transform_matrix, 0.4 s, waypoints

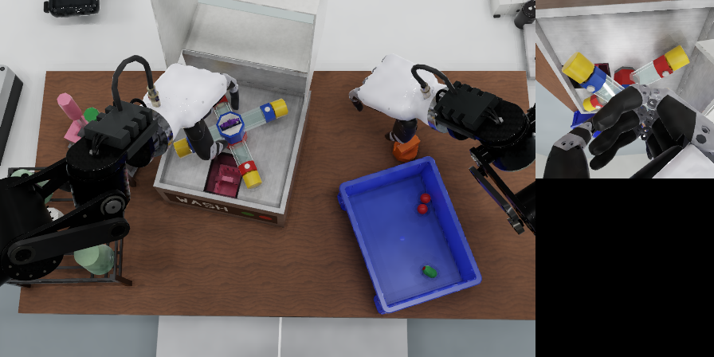R 489 -126 97, -21 32 -92, 69 72 9, 51, tips -57 105 188, -62 177 204, -63 120 151, -83 124 141, -103 129 132. L 445 84 196, -12 -53 -84, 97 -25 2, 46, tips 35 106 188, 38 187 198, 43 127 147, 64 131 139, 85 135 132. Camera 159 4 976, 26 3 -96, 2 -100 -3
right matrix: -0.690 0.693 -0.212 0.489 0.622 0.716 0.316 -0.126 0.371 0.086 -0.925 0.097; gripper: 0.051; thumb: -0.057 0.105 0.188; index: -0.062 0.177 0.204; middle: -0.063 0.120 0.151; ring: -0.083 0.124 0.141; little: -0.103 0.129 0.132
left matrix: 0.220 0.968 -0.118 0.445 0.812 -0.248 -0.529 0.084 -0.541 0.020 -0.840 0.196; gripper: 0.046; thumb: 0.035 0.106 0.188; index: 0.038 0.187 0.198; middle: 0.043 0.127 0.147; ring: 0.064 0.131 0.139; little: 0.085 0.135 0.132

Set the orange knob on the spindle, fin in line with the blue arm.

right matrix: -0.858 0.487 -0.164 0.480 0.449 0.865 0.224 -0.150 0.251 0.119 -0.961 0.098; gripper: 0.049; thumb: -0.056 0.106 0.188
left matrix: 0.048 0.990 -0.132 0.437 0.754 -0.123 -0.645 0.116 -0.655 -0.069 -0.753 0.217; thumb: 0.035 0.107 0.188; index: 0.038 0.186 0.198
